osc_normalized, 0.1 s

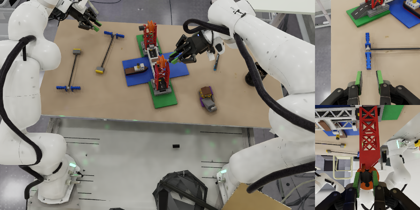R 411 -91 215, -21 74 -64, -96 -28 -1, 20. L 717 304 58, -16 -75 -64, -98 21 0, 27. Camera -224 -27 1051, 44 0 -90, 4 -100 2

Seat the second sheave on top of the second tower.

[0.013, -0.004, -0.007, 0.004, 0.005, -0.007, 1.00, 0.000, 0.000, 0.000, 0.000, 0.000, 0.000, 0.35]
